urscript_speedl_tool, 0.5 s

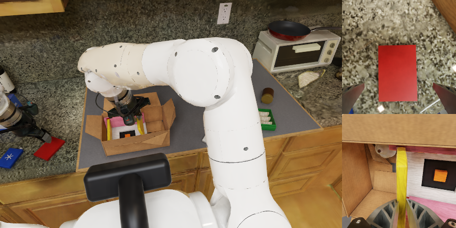R -123 567 568, 19 93 31, -94 26 -20, 10. L -504 654 540, 10 97 23, 92 -1 -39, 84. Camera 735, 0 69 72, 100 0 0

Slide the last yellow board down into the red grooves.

speedl(in_tool([0.006, -0.019, 0.010, -0.42, -0.01, 0.11]), a=5) # right
rq_move(255) # right
speedl(in_tool([0.000, 0.000, 0.000, 0.00, 0.00, 0.00]), a=5) # left
rq_move(0) # left
